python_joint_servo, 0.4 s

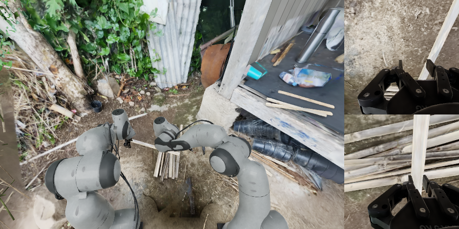R joints 15 39 30 -96 -24 128 -18, 516 125 92, -1 -1 -100, -96 29 0, 25. L joints 12 4 -6 -132 1 136 96, 515 363 165, 0 0 -100, 100 1 0, 54. Camera -87 36 1141, 68 2 -74, 2 -100 -1
right.servo_j([0.254, 0.682, 0.520, -1.679, -0.422, 2.232, -0.309])
right.gripper.move(0.025)
left.servo_j([0.204, 0.071, -0.105, -2.305, 0.020, 2.372, 1.670])
left.gripper.move(0.054)

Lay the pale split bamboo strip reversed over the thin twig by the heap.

right.servo_j([0.388, 0.710, 0.442, -1.612, -0.354, 2.210, 0.130])
right.gripper.move(0.000)
left.servo_j([0.293, 0.062, -0.019, -2.288, 0.004, 2.347, 1.862])
left.gripper.move(0.055)
